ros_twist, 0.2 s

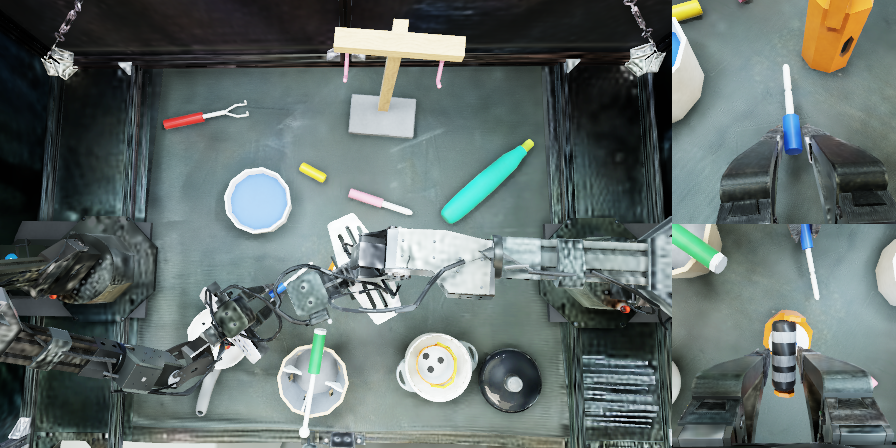R -6 -7 161, -13 28 -95, 90 44 0, 19. L -42 129 45, 51 -63 -58, -76 -65 3, 13. Camera -3 -5 843, 11 3 -99, 1 -100 -3

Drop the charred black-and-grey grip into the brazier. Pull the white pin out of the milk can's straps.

right_twist: {linear: {x: 0.000, y: 0.000, z: 0.000}, angular: {x: 0.00, y: 0.00, z: 0.00}}
right_gripper: {position: 0.000}
left_twist: {linear: {x: 0.002, y: -0.001, z: -0.029}, angular: {x: 0.00, y: 0.00, z: 0.00}}
left_gripper: {position: 0.000}
